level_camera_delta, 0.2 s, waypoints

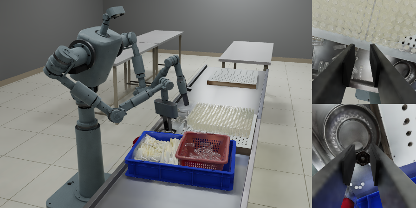R 74 825 1839, 11 99 10, 76 -1 -65, 23. L 203 736 2037, 26 97 -2, -9 0 -100, 24. Camera 889, 0 34 94, 100 0 0

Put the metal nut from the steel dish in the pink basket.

R521456458499518496477 L500500500500500500501
